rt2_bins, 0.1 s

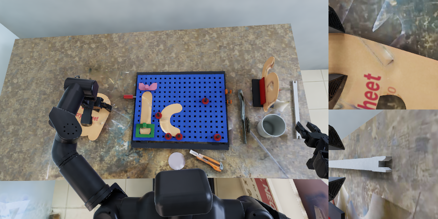R 366 -640 57, 71 -7 -70, 10 100 0, 43. L 475 453 34, 1 0 -100, 9 100 0, 65. Camera 145 -14 1127, 28 9 -95, 1 -100 -9

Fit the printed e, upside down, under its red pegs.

0 128 128 128 128 128 128 152 128 117 137 121 127 140 132
